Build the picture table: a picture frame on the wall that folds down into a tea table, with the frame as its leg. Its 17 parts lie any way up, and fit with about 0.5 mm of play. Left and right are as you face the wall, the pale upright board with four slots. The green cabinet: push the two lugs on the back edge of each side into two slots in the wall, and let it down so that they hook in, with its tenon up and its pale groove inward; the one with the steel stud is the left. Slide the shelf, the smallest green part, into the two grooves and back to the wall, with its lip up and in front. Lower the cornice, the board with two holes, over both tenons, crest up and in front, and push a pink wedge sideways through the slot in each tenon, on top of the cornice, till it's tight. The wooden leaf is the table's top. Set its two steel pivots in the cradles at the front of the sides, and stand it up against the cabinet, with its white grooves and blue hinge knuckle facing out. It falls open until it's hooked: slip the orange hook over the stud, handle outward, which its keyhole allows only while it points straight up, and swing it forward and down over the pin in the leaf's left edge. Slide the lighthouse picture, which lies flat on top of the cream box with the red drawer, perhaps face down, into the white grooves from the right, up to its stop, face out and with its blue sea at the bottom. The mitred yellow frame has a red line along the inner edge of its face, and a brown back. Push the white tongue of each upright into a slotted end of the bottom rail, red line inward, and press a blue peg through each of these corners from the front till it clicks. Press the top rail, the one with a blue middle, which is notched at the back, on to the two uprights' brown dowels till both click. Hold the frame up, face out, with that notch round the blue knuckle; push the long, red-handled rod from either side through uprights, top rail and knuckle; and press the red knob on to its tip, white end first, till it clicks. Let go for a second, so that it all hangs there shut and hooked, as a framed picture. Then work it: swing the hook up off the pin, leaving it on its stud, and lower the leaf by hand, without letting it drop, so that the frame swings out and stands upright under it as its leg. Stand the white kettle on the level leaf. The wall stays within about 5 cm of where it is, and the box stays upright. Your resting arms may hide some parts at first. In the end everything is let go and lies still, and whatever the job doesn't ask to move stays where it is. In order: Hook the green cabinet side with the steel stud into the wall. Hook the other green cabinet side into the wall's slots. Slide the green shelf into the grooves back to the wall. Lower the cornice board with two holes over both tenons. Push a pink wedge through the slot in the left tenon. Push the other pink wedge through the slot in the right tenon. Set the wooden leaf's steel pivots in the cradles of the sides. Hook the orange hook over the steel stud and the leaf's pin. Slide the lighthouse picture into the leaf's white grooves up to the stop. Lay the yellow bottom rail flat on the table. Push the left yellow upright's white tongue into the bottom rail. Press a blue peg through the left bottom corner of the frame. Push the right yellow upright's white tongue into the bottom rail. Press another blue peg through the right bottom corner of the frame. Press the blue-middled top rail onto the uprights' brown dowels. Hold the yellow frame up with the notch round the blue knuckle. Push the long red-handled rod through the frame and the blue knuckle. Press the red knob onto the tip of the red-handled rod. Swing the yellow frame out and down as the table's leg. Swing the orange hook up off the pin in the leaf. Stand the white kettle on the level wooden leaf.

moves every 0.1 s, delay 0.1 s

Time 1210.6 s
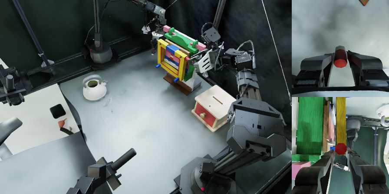C549 R543626412441546566427504432018 L507670485487589457515545588022

L490475465477496492490
L492474466477495491490
L493472468478495491490
L494471469478495490490
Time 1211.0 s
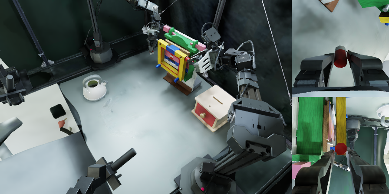C549 R543626412441546566427504432018 L504660474500576435517564575022

L496469472478494489490
L498469475479493489490
L499468478479492489490
L499468481480492488490
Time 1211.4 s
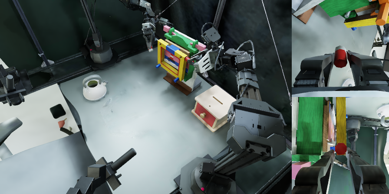C549 R543626412441546566427504432018 L503649466516558420523577560022

L500468486481491488490
L501468488481490488490
L502467491481490487490
L502468494482489487490
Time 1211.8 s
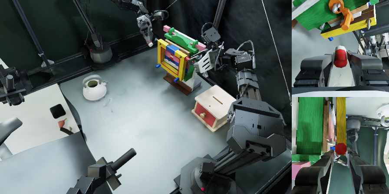C549 R543626412441546566427504432018 L502637462533536413530583546022

L502469498482489487490
L502470501483488488490
L502481501488492493490
L503493500493496497490
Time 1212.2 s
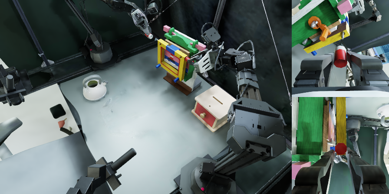C549 R543626412441546566427504432018 L502626462548515414538585536022

L502501500497499500490
L503503500
L502504500
L502504499
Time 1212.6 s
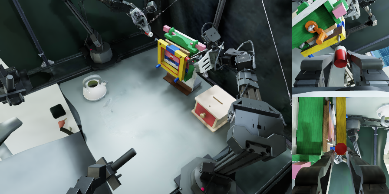C549 R543626412441546566427504432018 L502626462550513414539585536022

L502504500
L502503499
L503503499
L502503499
L502504499
L502503499
L502503499
L502503499
L505504496
L507505491
L509505489
L508505488
L508504489
L509503490
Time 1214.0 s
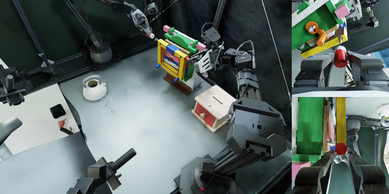C549 R543626412441546566427504432018 L504627460550514414537586535022

L509503490
L509503490
L507502492
L505501493
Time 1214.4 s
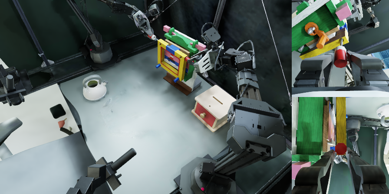C549 R543626412441546566427504432018 L506627458550514414537586535022

L504502495
L503502496
L503502497
L503502496
L503502496
L503502496
L503502496
L503501496
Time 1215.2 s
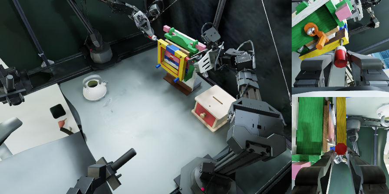C549 R543626412441546566427504432018 L507628457550513414537586535022

L501501496
L501500498
hold
hold
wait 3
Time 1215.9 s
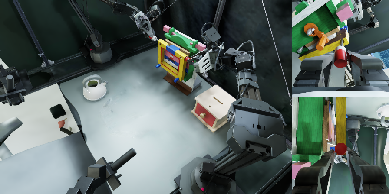C549 R543626412441546566427504432018 L507628457549513414537586534022

hold
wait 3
L501500498501500500490
L502500496
L504500495
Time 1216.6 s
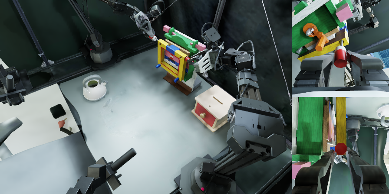C549 R543626412441546566427504432018 L507627456549513414538586534022

L504500495
L505500496
L505500496500500500490
L505500496
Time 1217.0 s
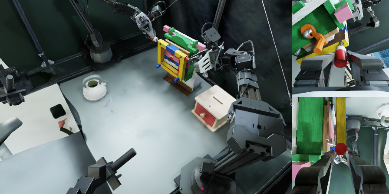C549 R543626412441546566427504432018 L509628454549513414538586534022

L505500495
L505500495
L505500495
L503501497
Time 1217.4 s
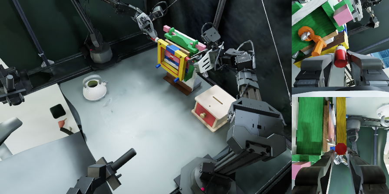C549 R543626412441546566427504432018 L510627452548513413538586534022

hold
hold
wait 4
L501501499
L503501497
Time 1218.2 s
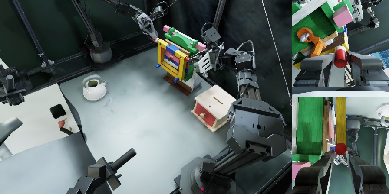C549 R543626412441546566427504432018 L511627452549513414538586534022

R499499500 L504501495
R499499501 L505501494
R498498502 L505501495
R497497502 L505501495
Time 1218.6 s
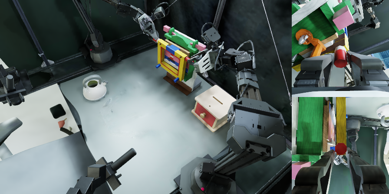C549 R543626412441546566427504432018 L512627450548513413538586534022

R496496504 L504500496
R496495505 L503500497
R495494505 L503499497
R495495504 L502499497
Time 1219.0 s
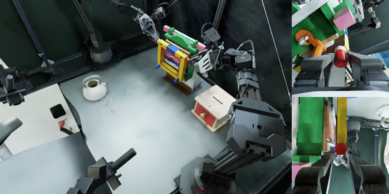C549 R543626412441547566427504432018 L513628450549513414538586535022

R495494504 L502499497
R495494504 L502499497
R495495504 L502499497
R495494504 L502499497
R495495504 L502499497
R495494504 L502499497
R495495504 L502499497
R496495503 L502499497
R495495503 L502499497
R495495503 L502499497
R495494504 L502499497
R495494503 L502499497
R495495503 L502499497
R496495503 L502499497
R495495503 L502499497
R495495504 L502499497
R496495504 L502499497
R495494504 L502499497
R496495503 L502499497
R495495503 L502499497
R493495503502499501490 L502498496
R492494503502499502490 L501497495
R490493503502499503490 L501497495498500500490
R488492502501498503490 L501496494
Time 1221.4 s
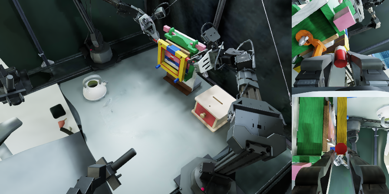C549 R543626412441547566427504432018 L513628450549513414538586535022

R486492502502498504490 L501496494
R484492502502498505490 L501495493497501500490
R484492503502498505490 L501495494497500500490
R484491502502497504490 L501494494
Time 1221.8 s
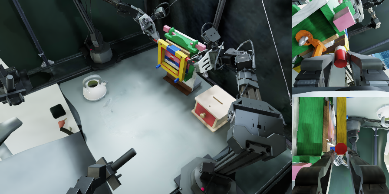C549 R543626412441546566426503432018 L513627450549513414538586535022

R485491502502498504490 L500495493
R485491502502498504490 L500496493
R485491502502498504490 L501496493
R484491502502497504490 L501496493
R485491502502498504490 L500496493
R484491502502497504490 L500495493
R484491502502498504490 L500496493
R484491502502498504490 L501496494
R485491502502498504490 L501496494
R484491502502497503490 L500496493
R484491502502497504490 L500496493
R484491502502497503490 L500495493
R484491502502498504490 L501496494
R485491502502498504490 L501496494
R485491502502497503490 L500496493
R484490502502497504490 L500496493
R484491502502498504490 L500496493
R484491502502498504490 L501496494
R485491502502497504490 L500496493
R491495501501498502490 L500498497499500500490
R498500500500500500490 L500500500500501500490
R498499500500500500521 L501501500500500500514
R498498501500500500521 L501500500500500500513
R499498501500500500515 L501499501500499500511
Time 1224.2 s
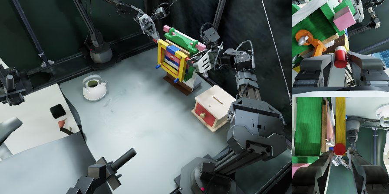C549 R540626412439546565428503430036 L513628450549513414538586535032

R508498502
R508499502
R509499502
R509499502
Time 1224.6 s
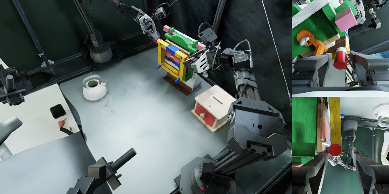C549 R540626412439546564428503430038 L513628450549513414538586535033

R509498502
R508499502
R509498502
R509499502
R513495498 L497499505
R516493494 L494498511
R516492494 L495499510
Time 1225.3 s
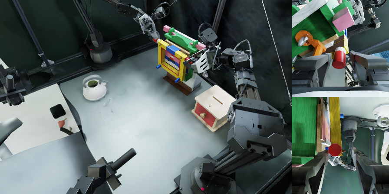C549 R540626411439547564429502430038 L512627450548513413539585534033

R516490494501503500500 L496501512
R517490494502503500500 L495502511
R518490493502503500500 L495502512
R515492495502503499500 L496502509
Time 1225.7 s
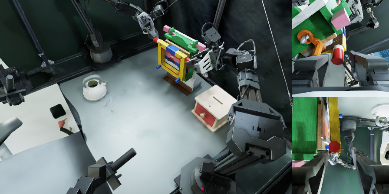C549 R542624409438546563429502430038 L510626454548513413539585535033

R516493496501504499500 L497503509
R515494496501504499500 L496503509
R518493495501504499500 L497502510
R518493495501504500500 L496502510
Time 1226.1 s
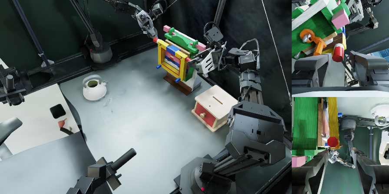C549 R543623407438546564429503429038 L509625456548513413539585535033

R517494496501504500500 L497502508
R514496498501504500500 L498503506
R512497499501503500500 L499504504
R512497500501504500500 L499503502
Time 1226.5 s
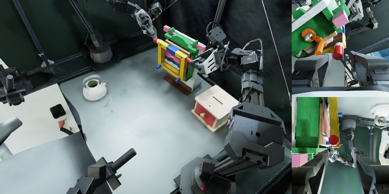C549 R544622406438546564429502429038 L509625457548513413540585535033

R512497500500504500500 L500504502
R512498500500504500500 L500504503
R512498500501504500500 L500504503
R512497501501504499500 L500504502
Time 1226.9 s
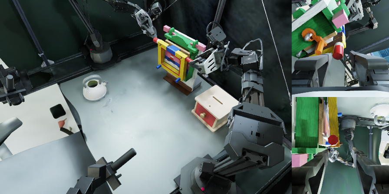C549 R544622406438546563429502429038 L508625457548513413540585535033

R512497501501504499500 L500504503
R512498501501504499500 L500504503
R512497501501503499500 L500505502
R512497500501503500500 L500504503
R512497500501504500500 L500504502
R512497501501504500500 L500504502
R512497501501504499500 L500504503
R512498501501504499500 L500503503
R512497501501504499500 L500504502
R512498501501504500500 L500504502
R512497501501503500500 L500503503
R511498500501503500500 L500503503
R512497501501504500500 L500504503
R512497501501504499500 L500504503
R512498501501504499500 L500504502
R514488496501502500500 L494501516
R515478490501500500500 L488499530
R518469487502500500500 L485498540499499501500
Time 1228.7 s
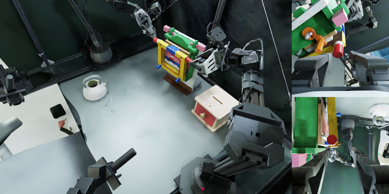C549 R545620404436546562431501428038 L506624461548513413540585535033

R516475492 L489500529
R520473490501502499500 L494504518495501506500
R523468487500502498500 L497508510492503511500
R526465485500502497500 L500509511491502512500
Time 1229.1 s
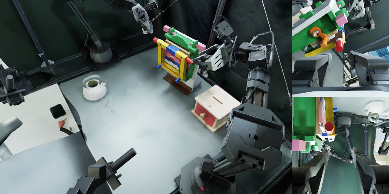C549 R547612400434546559433500426038 L503624469546511412536588530033

R519482485496499492500 L508511506489501513500
R510498484492495487500 L514513500487502516500
R504513486490493485500 L518516493485503518500
R499522489489492484500 L519517489485503517500
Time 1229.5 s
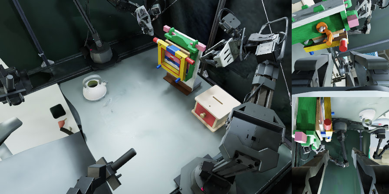C549 R549610394437559550439502421038 L507629470543506410519597516033

R500527491489491483500 L519519486486503518500
R501526492490491483500 L519520486486503518500
R503526494491492483500 L513513491491502512500
R503526495491492482500 L506506496496501505500
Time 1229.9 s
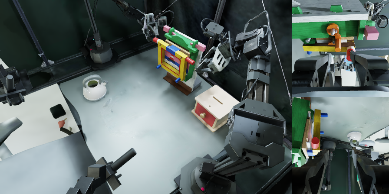C549 R546621390444576532451501413038 L513635465540501408500600501033

R504524495492491481505 L502501499
R505523495493491481505
R507521496494491481500
R509519497494491481500
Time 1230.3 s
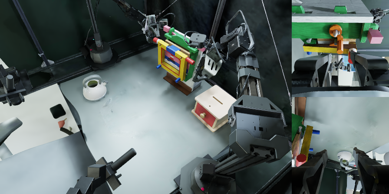C549 R545630387459590517465501406043 L513635465540500408499600500033

R509517499495491481500
R509515500496491481500
R509514501497490480500
R509512502498490480500
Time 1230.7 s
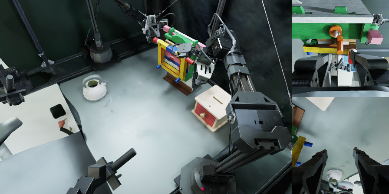C549 R545637386479598505480501402043 L513635465540500408499600500033

R509509504499490480500
R509507505500490480500
R509504507501490481500
R508502508501489481500
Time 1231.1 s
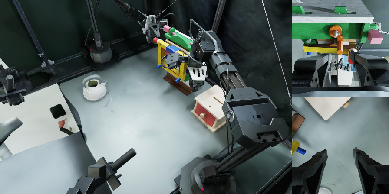C549 R545641386501600502496502400043 L513635465539500408499600500033

R508500510502489480505
R506498511503489480505
R506496511503491484500
R506495510503494487500
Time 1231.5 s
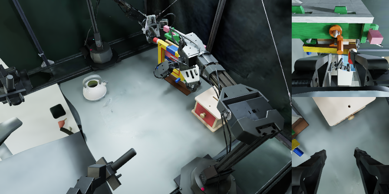C549 R544642388522597504512501401047 L513635465539500408499600500033

R507494510504495489500
R508494509504496490500
R506493510504496490500
R506493510504496490500
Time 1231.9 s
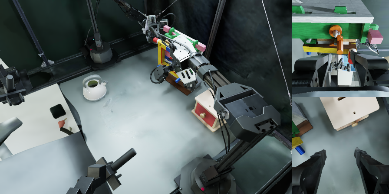C549 R543641389533594508521502402047 L513635465539500408499600500033

R504493510504495490500
R504492511504495490500
R502490513505493487500
R499487516507490485500
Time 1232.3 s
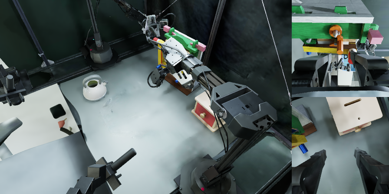C549 R542640392543589514530501405047 L513635465539500408499600500033

R494484518508488483500
R492483519509488482500
R490481519510488483500
R490479519511488483500
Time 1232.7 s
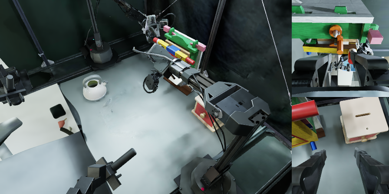C549 R536637396556578529546501411047 L513635465539500408499600500033

R487479519511487483500
R485478519511487483500
R485481521512487484500
R486482523512487485500
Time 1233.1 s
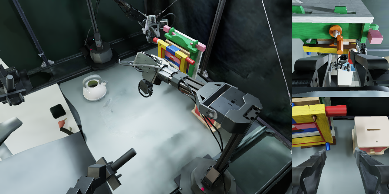C549 R528632401562562548561500421047 L513635465539500408499600500033

R495486517509492490500
R509496516505497494500
R518502515503500496500
R522504516502501497500
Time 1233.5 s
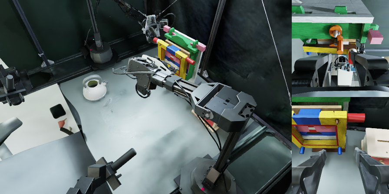C549 R525630405561554558568500427047 L513635465539500408499600500033

R524503515502502497500
R522502514502502498500
R520501511502502498500
R519500511502502498500
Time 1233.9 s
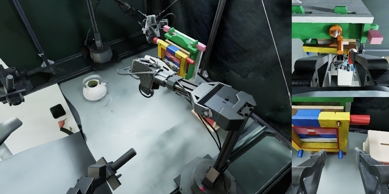C549 R528633409561553558569500427047 L513635465539500408499600500033

R519501510502502498500
R519500510502502498500
R519500509502502498500
R516498508502502498500
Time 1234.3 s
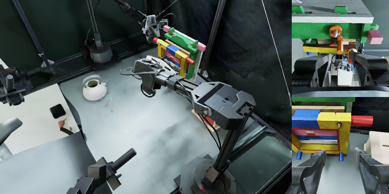C549 R529634410561553559569501428047 L513635465539500408499600500033

R515497506502502498500
R514496505501502498500
R514495504501502498500
R515496505501503498500
R515496505501503498500
R514496505502502498500
R514495505502502499500
R514495504502502499500
R513496504501502498500
R514494504501503498500
R514495504502503499500
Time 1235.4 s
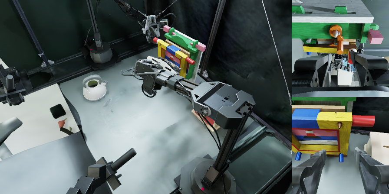C549 R530635411561553559569500428047 L513635465539500408499600500033

R514495504502503499500
R513495505502502499500
R513494505502502499500
R520496508502503498500
R526497511502503498500
R529498512502504498500
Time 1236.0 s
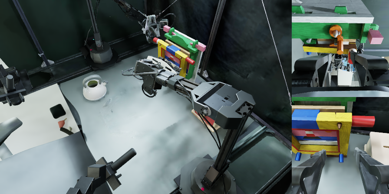C549 R531635412561552559569500428047 L513635465539500408499600500033

R528498511502503498500
R522496508502503497500
R517496505501502498500
R514496504501502498500
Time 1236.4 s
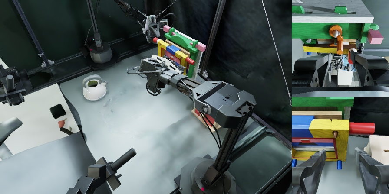C549 R535635414562552559568501427047 L513635465539500408499600500033

R514495504501502498500
R514495504501502498500
R511496503
R508496502
R506496501
R503495500501501499500
R501495500
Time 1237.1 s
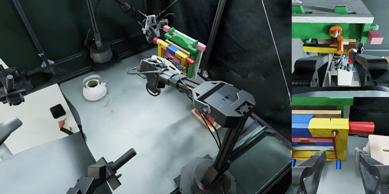C549 R534636413563552558568500427047 L513635465539500408499600500033

R502493501
R505493502
R508493504
R509493504
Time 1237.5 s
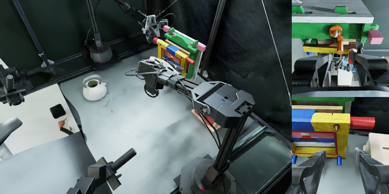C549 R533636412562552558568499427047 L513635465539500408499600500033

R509493504
R509493505
R509492505
R509493504
R509493504
R509493504
R509493505
R509493505
R509492504
R509492505
R513496508 L503500493
R516498512 L506501487
R519499513 L506501485
R521500512 L505500486
